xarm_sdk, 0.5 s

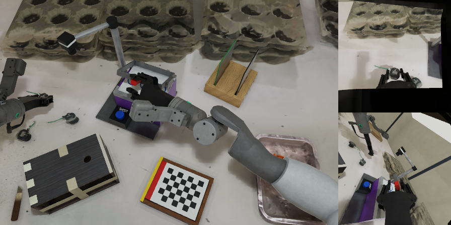R 543 110 202, 64 76 -12, 53 -32 79, 35. L 590 422 74, 71 -8 -70, -10 -99 1, 40. Camera 125 21 752, 51 -1 -86, -3 -100 0
right.set_servo_cartesian([543.2, 109.8, 201.6, 98.5, -37.4, 134.9])
right.set_gripper_position(409)
left.set_servo_cartesian([589.8, 422.3, 73.7, 179.0, -45.3, -5.2])
left.set_gripper_position(468)

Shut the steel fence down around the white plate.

right.set_servo_cartesian([524.3, 116.4, 134.8, 98.6, -21.3, 137.3])
right.set_gripper_position(404)
left.set_servo_cartesian([543.3, 319.8, 104.0, 161.0, -48.6, -2.5])
left.set_gripper_position(238)
